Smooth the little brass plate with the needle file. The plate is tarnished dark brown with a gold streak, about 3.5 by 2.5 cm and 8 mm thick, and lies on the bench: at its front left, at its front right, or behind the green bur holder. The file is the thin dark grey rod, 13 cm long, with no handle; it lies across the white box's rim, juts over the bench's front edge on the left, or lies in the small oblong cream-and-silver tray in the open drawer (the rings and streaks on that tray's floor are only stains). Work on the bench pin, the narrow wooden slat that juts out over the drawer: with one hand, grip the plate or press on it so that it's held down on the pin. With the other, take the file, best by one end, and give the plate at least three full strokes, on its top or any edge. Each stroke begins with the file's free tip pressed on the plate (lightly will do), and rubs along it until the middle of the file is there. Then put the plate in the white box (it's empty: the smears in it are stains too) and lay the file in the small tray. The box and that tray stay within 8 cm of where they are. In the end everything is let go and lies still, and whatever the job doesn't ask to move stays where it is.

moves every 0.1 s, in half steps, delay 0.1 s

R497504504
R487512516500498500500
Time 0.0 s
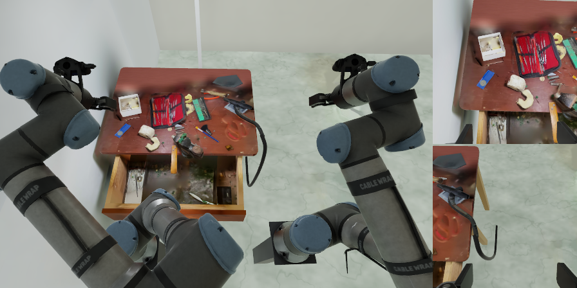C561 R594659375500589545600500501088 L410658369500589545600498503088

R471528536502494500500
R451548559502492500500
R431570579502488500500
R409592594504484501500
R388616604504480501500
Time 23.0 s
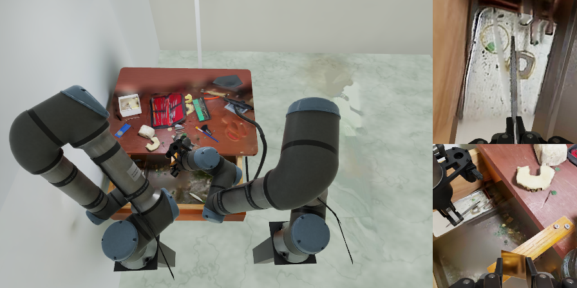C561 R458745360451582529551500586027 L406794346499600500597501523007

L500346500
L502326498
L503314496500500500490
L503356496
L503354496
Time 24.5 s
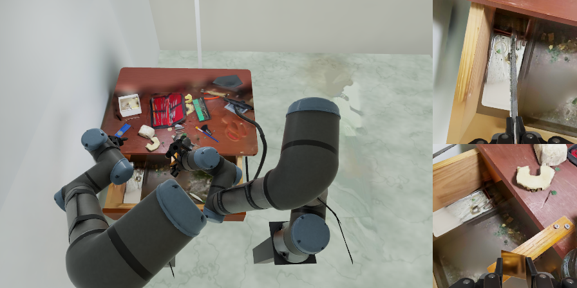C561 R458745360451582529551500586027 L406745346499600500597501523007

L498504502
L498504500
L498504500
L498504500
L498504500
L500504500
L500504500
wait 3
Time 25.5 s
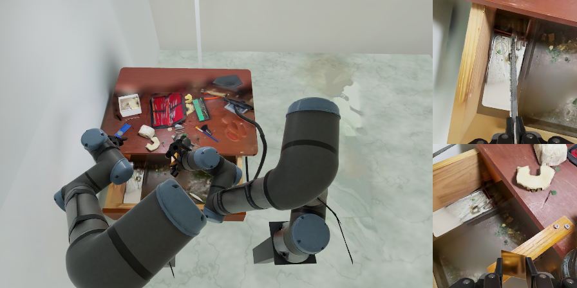C561 R458745360451582529551500586027 L406746346499600500597501523007

L496500513500504500494
L488498549500510498494
L479500600500520498494
L472508651500530498494
L476522687500536498494
L485538694500536498494
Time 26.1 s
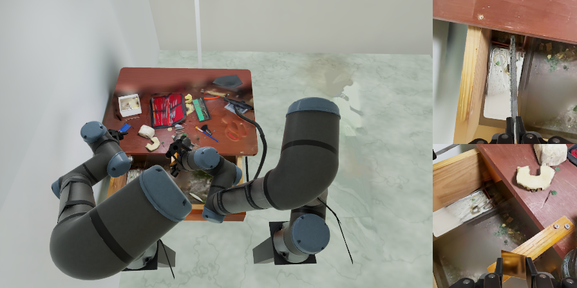C561 R458745360451582529551500586027 L403746358500600500599500514007

L493540667500530498494
L500534618500522500494
L501524573500514500494
L503512539500508500494
L501506520
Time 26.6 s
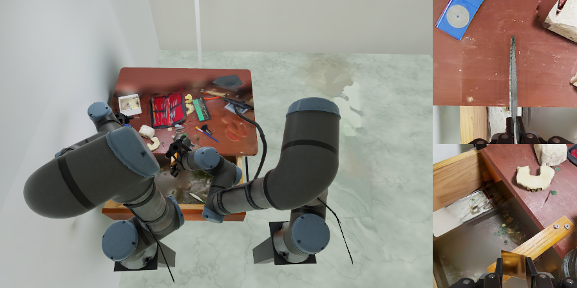C561 R458745360451582529551500586027 L403751378500600500600500501007

L500502510
L499500506
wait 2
L500510502
L500520500
L500520500
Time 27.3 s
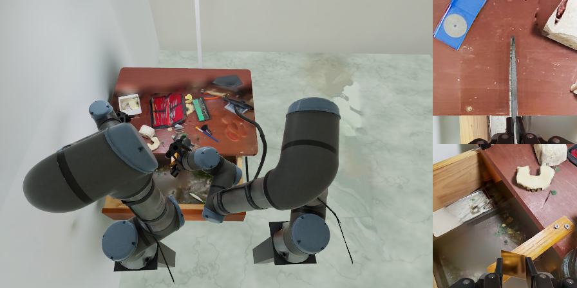C561 R458745360451582529551500586027 L402752379500600500600500500007

L502520498
L502518498
L502516498
L502514498
L500510498500500500518
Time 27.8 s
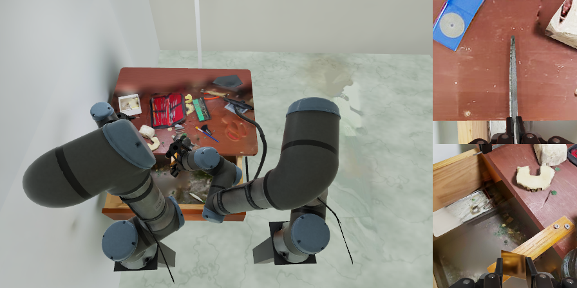C561 R458745360451582529551500586027 L402754379500600500600500500007

L501506496500500500518
L501504496500500500518
L501502496500500500518
L500502498500500500511
hold
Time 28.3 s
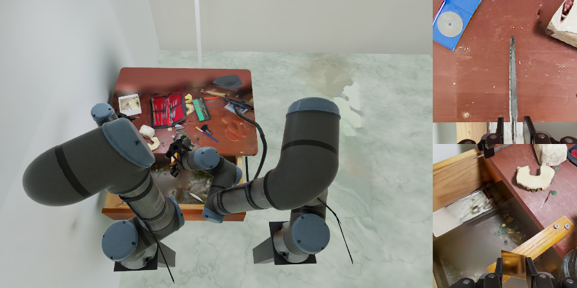C561 R458745360451582529551500586027 L403755379500600500600500500025

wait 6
L501488492506498499500
L500478486514498500500
L501474482524500500500
L501476484530500501500
L500482486535500500500
L500486488532500502500
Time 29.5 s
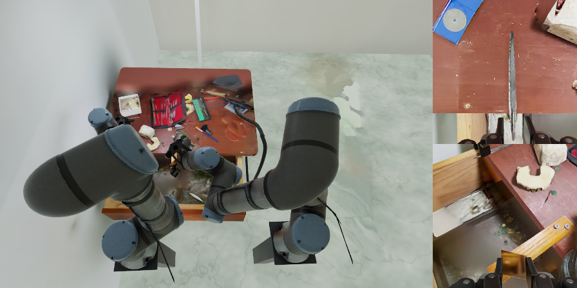C561 R458745360451582529551500586027 L403753377500600510600500501025

L500490490530500501500
L500490490528500501500
L499492492526500501500
L499492492524500500500
L499492492522500500500
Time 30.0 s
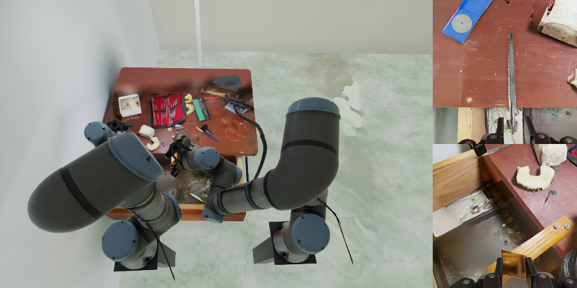C561 R458745360451582529551500586027 L403752375500597525600500501025

L499492494520500501500
L501494494516500501500
L501494496516500501500
L501494496516500501500
L501494496516500501500
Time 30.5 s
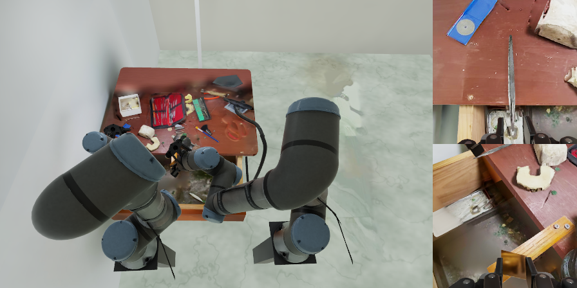C561 R458745360451582529551500586027 L403751374500594534600500501025

L499494496516500501500
L499494494516502501500
L499494494516502501500
L499494494516502501500
L499494494516500501500
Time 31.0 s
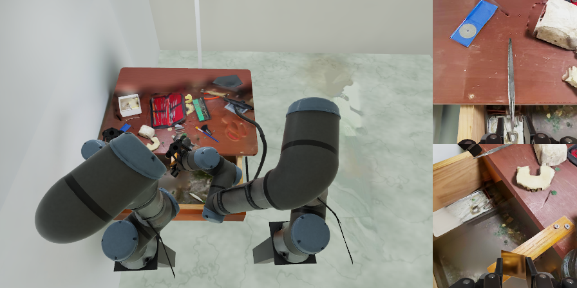C561 R458745360451582529551500586027 L403750373500591541600500501025

L501494496514500500500
L500496498510500500500
L500496500506500501500
hold
hold
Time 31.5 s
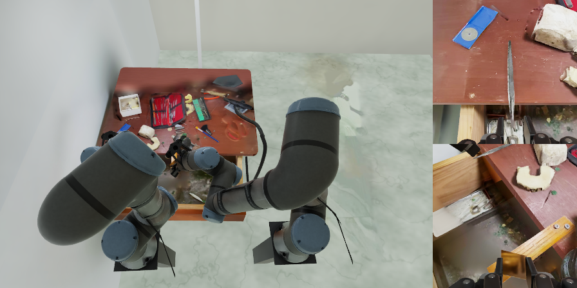C561 R458745360451582529551500586027 L403750373500589546600500501025

hold
hold
R498508498 L499504504
R496514497 L499510506
R497520495 L499516506
R497520495 L499516506
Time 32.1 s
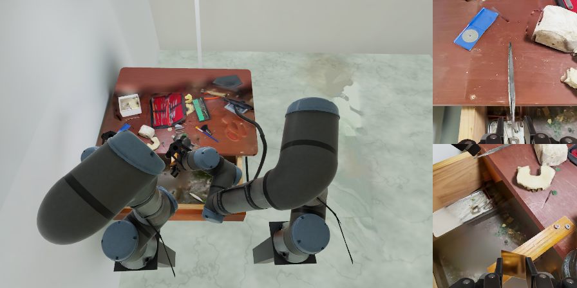C561 R457746360451582529551500586027 L402750373499588547600500501025

R499522496 L499518506500498498500
R499522496 L501516506
R499520496 L501516506
R499520496 L501516506
R499518496 L501514506
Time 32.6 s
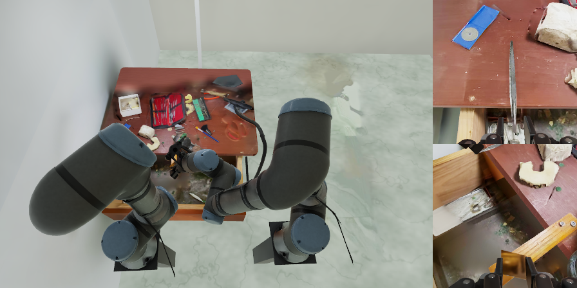C561 R457749359451582529551500586027 L402752374499588547600500501025

R498516498 L501512504
R500514498 L499512504
R500510498 L499512504
R500508498 L499512504
R500508498 L500512502
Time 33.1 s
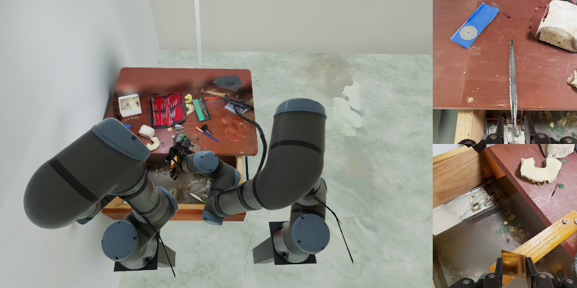C561 R457750359451582529551500586027 L402754375500588547600500501025

R500506498 L500510502
R500506500 L500510502
R500506500 L500510502
R502506500 L502508502
R502506500 L502508500
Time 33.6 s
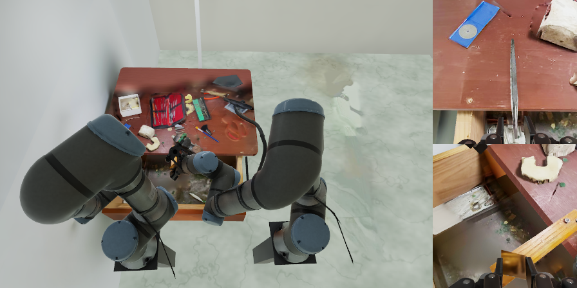C561 R457751359451582529551500586027 L402755375500588547600500501025

R502506500 L502508500
R502506500 L500508500
R502506500 L500510500
R502506500 L500510500
R502506500 L500510500
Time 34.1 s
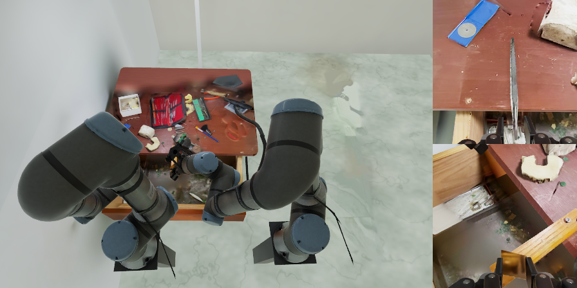C561 R457752359451582529551500586027 L402756375500588547600500501025

R502506500 L500508500
R502506498 L500506498
R502506498 L500506498
R502506498 L500504498
R504506499
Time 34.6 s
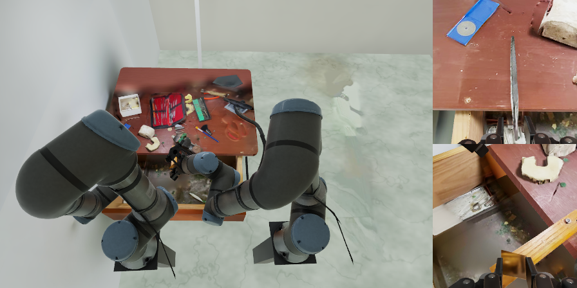C561 R456752359450582530551500586027 L402757375500588547600500501025

R504506499
R504506499
R504506499
R504506499
R504506499 L500502500500498500476
R504506499 L502500500500498500476
R504506499 L500500500500498500476
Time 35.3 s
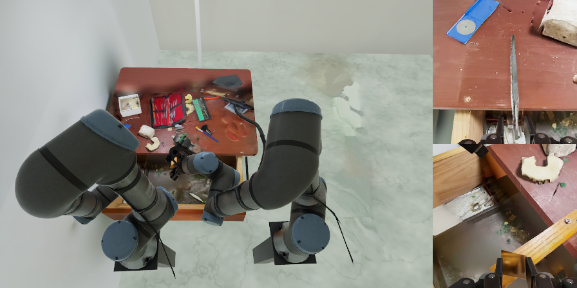C561 R456752359450582530551500586027 L402758375500588547600500502025

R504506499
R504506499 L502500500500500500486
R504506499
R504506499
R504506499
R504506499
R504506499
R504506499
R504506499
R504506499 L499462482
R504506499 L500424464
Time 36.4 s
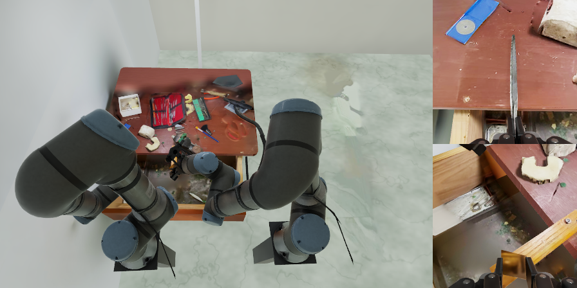C561 R456752359450582530551500586027 L403757375499588547600500502005

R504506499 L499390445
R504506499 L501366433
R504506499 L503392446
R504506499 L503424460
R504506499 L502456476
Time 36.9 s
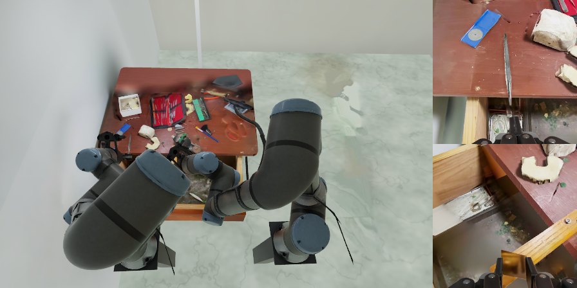C561 R456752359450582530551500586027 L402742367500588547600499502001

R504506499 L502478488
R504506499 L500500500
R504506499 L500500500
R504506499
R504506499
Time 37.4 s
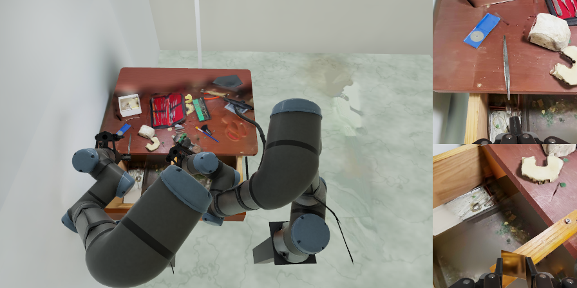C561 R456752359450582530551500586027 L403740366499588547600500502001

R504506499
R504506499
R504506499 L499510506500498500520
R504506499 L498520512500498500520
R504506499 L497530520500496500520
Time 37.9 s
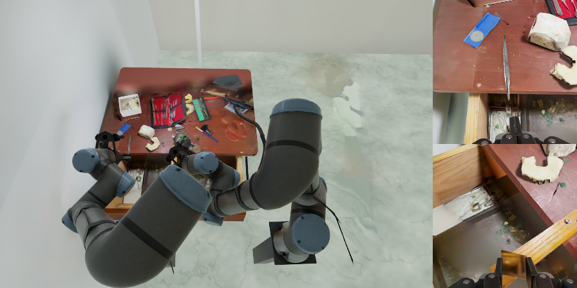C561 R456752359450582530551500586027 L403740367499588547600500502001

R504506499 L496536522500496500520
R504506499 L498540524500496500510
R504506499 L498540524
R504506499 L498534522
R504506499 L499532520500496500500
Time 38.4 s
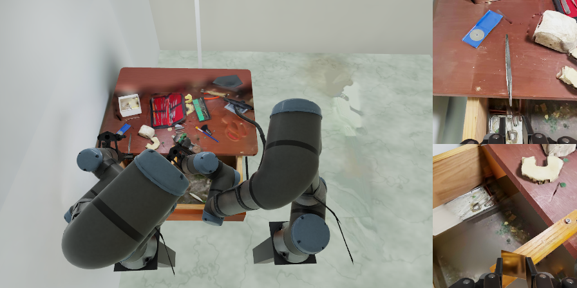C561 R456752359450582530551500586028 L402746370498588547600500504021

R504506499 L497530518
R504506499 L497528518
R504506499 L497528516
R504506499 L497526516500496500500
R504506499 L498524514
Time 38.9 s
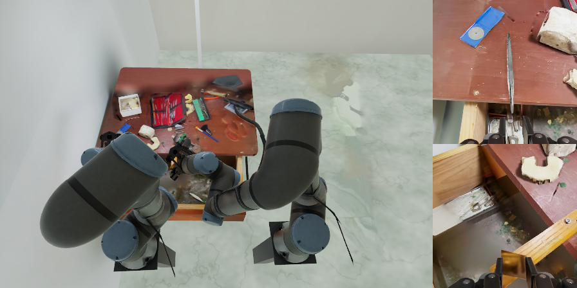C561 R456752359450582530551500586028 L402750372498588547600499506021

R504506499 L498520514
R504506499 L498518512
R504506499 L498516512
R504506499 L498514512
R504506499 L498514510
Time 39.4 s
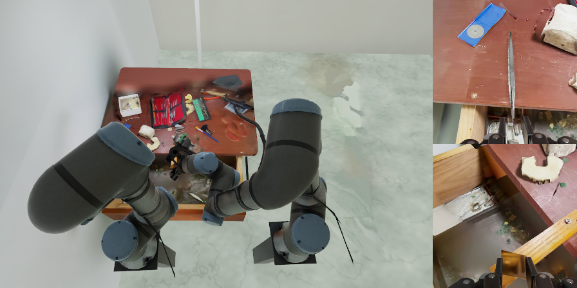C561 R456752359450582530551500586028 L402753374497588547600499507021

R504506499 L496512510
R504506499 L497512508500498502500
R504506499 L497508506
R504506499 L497508506
R504506499 L499508504
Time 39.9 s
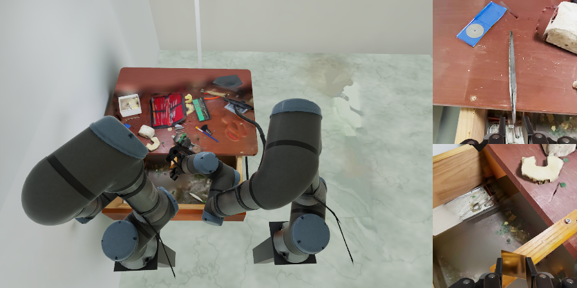C561 R456752359450582530551500586028 L402755375497588547600500508021

R504506499 L499508504
R504506499 L499508504
R504506499 L499508504
R504506499 L499508504
R504506499 L497508504
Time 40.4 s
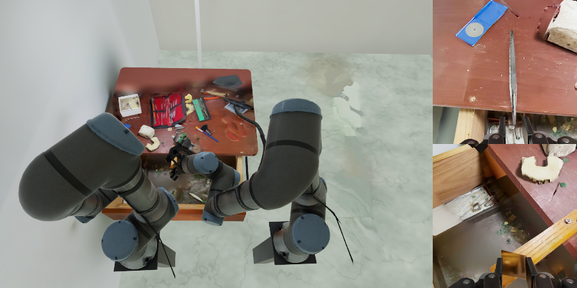C561 R456752359450582530551500586028 L402756376496588547600500508021

R504506499 L497508504
R504506499 L497508504
R504506499 L497508504
R504506499 L499508504
R504506499 L500506502
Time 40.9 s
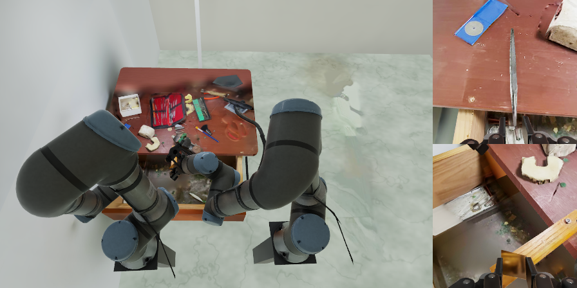C561 R456752359450582530551500586028 L402757376496588547600500508021

R504506499 L500504502
R504506499
R504506499
R504506499
R504506499
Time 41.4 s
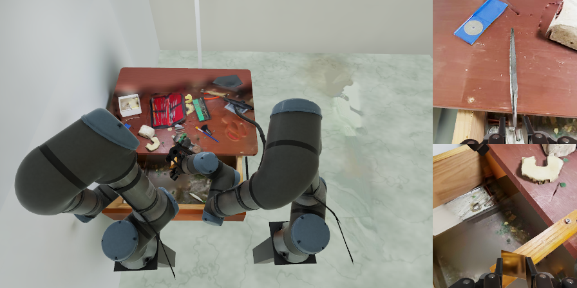C561 R456752359450582530551500586028 L402758376496588547600500508021

R504506499
R504506499
R504506499
R504506499 L498500500500500500480
R504506499 L500500500500500500480
R504506499 L500500500500500500480
R504506499
R504506499 L500500500500500498490
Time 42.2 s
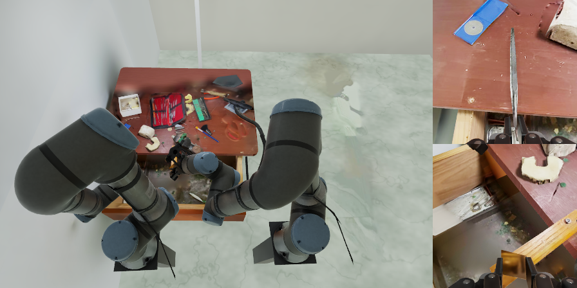C561 R456752359450582530551500586028 L402757376496588547600500508003

R504506499
R504506499
R504506499
R504506499
R504506499
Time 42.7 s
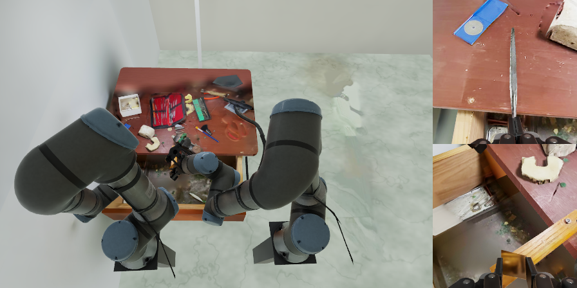C561 R456752359450582530551500586028 L402758376497588547600499508003

R504506499
R504506499
R504506499 L499498494
R504506499 L500498488
R504506499 L501498484
R504506499 L503500484
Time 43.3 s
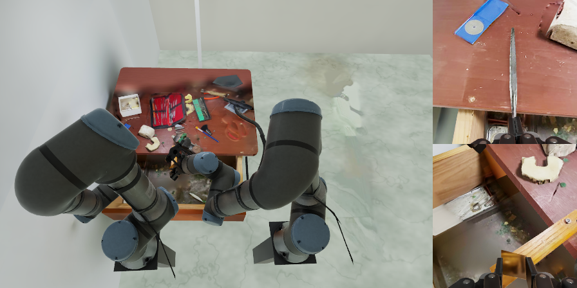C561 R456752359450582530551500586028 L401757375497588547600499508003

R504506499 L503500484
R504506499 L503500484
R504506499 L503500484
R504506499 L502500486
R504506499 L502500488
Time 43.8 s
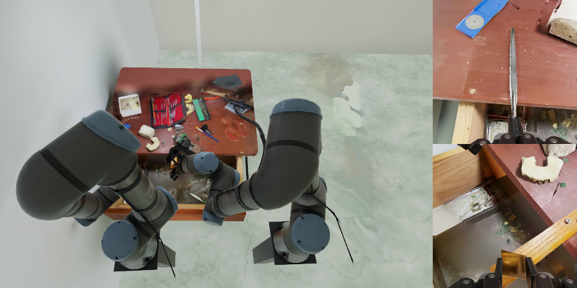C561 R456752359450582530551500586028 L402757373497588547600499508003

R504506499 L502500488
R504506499 L501500492
R504506499 L501500494
R504506499 L501502496500500500516
R504506499 L500502498500500500516
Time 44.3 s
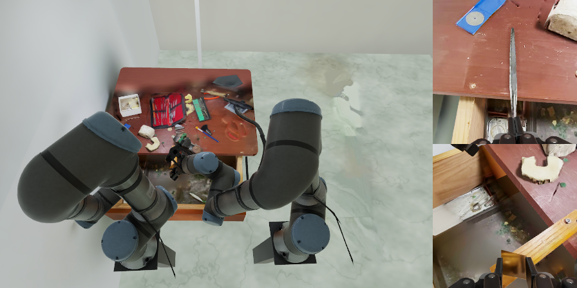C561 R456752359450582530551500586028 L402757372497588547600499508003

R504506499 L500502498500500500516
R504506499 L500500500500500502516
R504506499 L500500500500500502507
R504506499
R504506499
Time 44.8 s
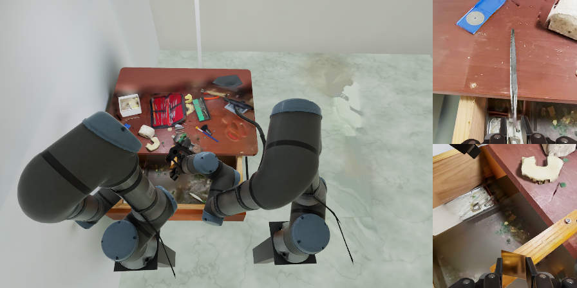C561 R456752359450582530551500586028 L402757372496588547600500508019

R504506499
R504506499
R504506499
R504506499
R504506499
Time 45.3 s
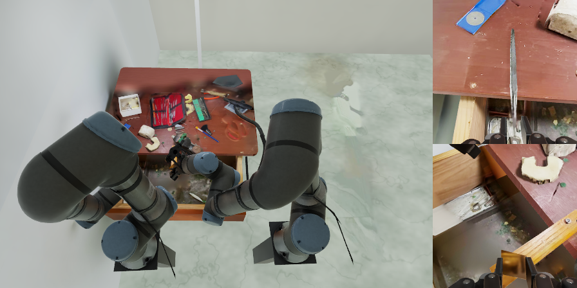C561 R456752359450582530551500586028 L402757372496588547600500508019

R504506499 L502502502
R504506499 L501502504
R504506499 L501502506
R504506499 L499500508
R504506499 L498500510
R504506499 L496500510
R504506499 L498500510
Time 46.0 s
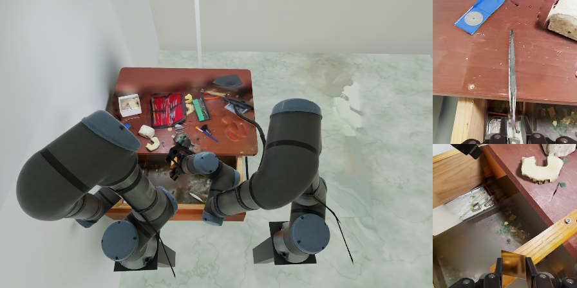C561 R456752359450582530551500586028 L402758373496588547600500508019

R504506499 L497498508
R504506499 L499498508
R504506499 L499498508
R504506499 L499500508
R504506499 L498500510
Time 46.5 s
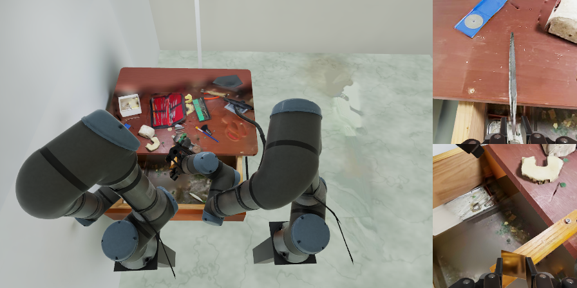C561 R456752359450582530551500586028 L402757374496588547600500508019

R504506499 L498500510
R504506499 L499500508
R504506499 L497500506
R504506499 L497500504
R504506499
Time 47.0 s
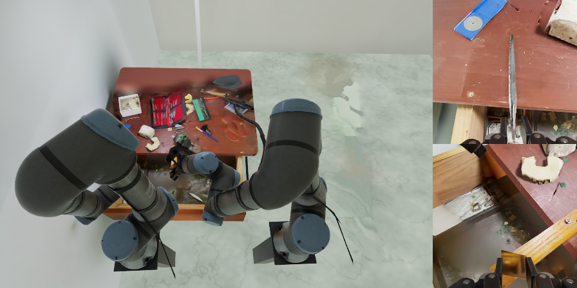C561 R456752359450582530551500586028 L402758375496588547600500508019

R504506499
R504506499
R504506499
R504506499
R504506499
R504506499 L500498500500500500482
R504506499 L500500500500500498482
R504506499 L500500500500500498482
R504506499
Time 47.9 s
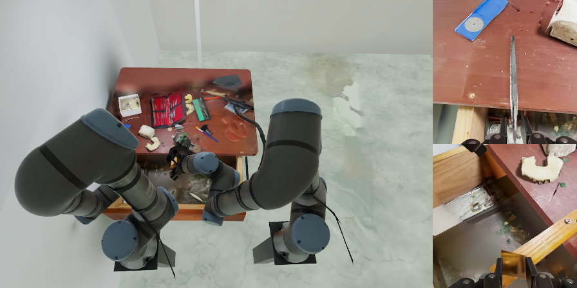C561 R456752359450582530551500586028 L402758375496588547600500508008

R504506499 L502500500500500500492
R504506499
R504506499
R504506499
R504506499
R504506499
R504506499
R504506499
R504506499 L500492498
R504506499 L500484498
R504506499 L499450480
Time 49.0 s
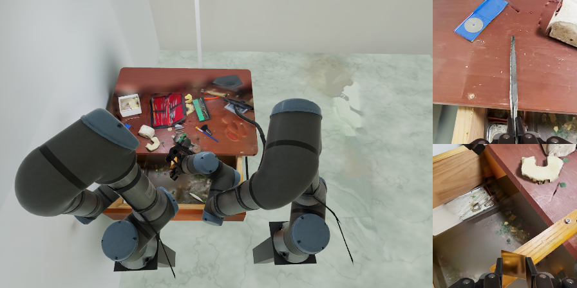C561 R456752359450582530551500586028 L402757375496588547600500508005

R504506499 L501420462
R504506499 L499392445
R504506499 L501378433
R504506499 L503402446
R504506499 L505432462
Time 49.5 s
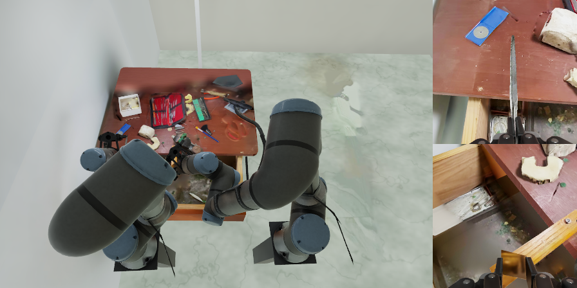C561 R456752359450582530551500586028 L402744368496588547600500508005

R504506499 L504462478
R504506499 L502480488
R504506499 L501490496
R504506499 L498494498
R504506499
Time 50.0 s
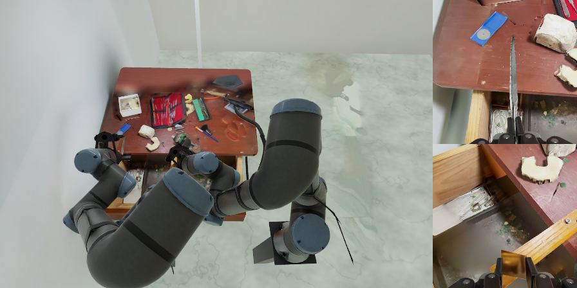C561 R456752359450582530551500586028 L402739366496588547600500508005

R504506499
R504506499
R504506499
R504506499 L500500502
R504506499 L504502503498506500496
R504506499 L505504505496516501496
R504506499 L511506506491526503496
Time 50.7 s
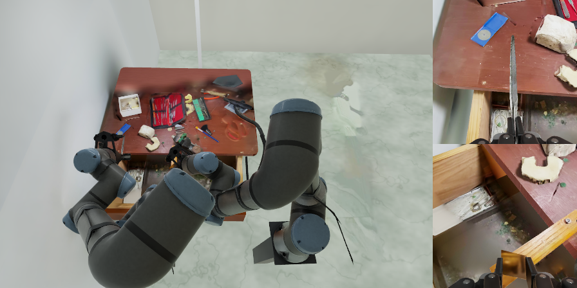C561 R456752359450582530551500586028 L402739366497588547600500507005

R504506499 L517508509489538504496
R504506499 L520512512487548506496
R504506499 L524514514485558505496
R504506499 L530516515484568507496
R504506499 L534518516485578505496
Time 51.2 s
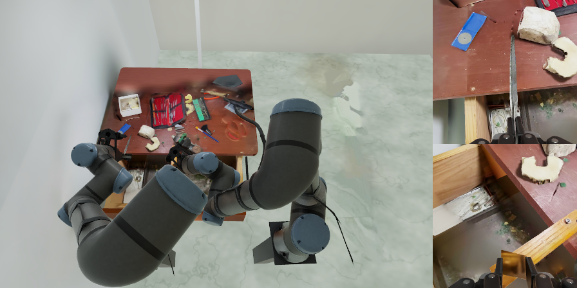C561 R456752359450582530551500586028 L405740367505591541599502483005

R504506499 L538520517485586505496
R504506499 L542522517485592504496
R504506499 L546522518485598504496
R504506499 L548524516486604502496
R504506499 L550524515488608500496
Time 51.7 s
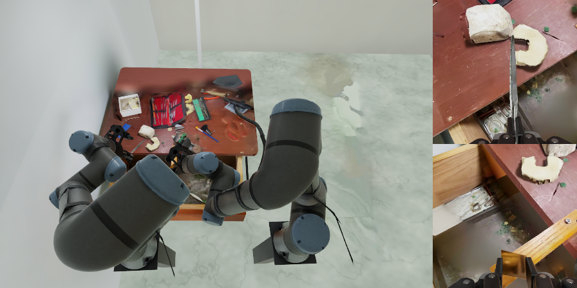C561 R456752359450582530551500586028 L410743370519594528580502440005

R504506499 L553524513490610496496
R504506499 L555524512491612492496
R504506499 L555524512493610491496
R504506499 L555524510496610487496
R504506499 L556522508496606485496
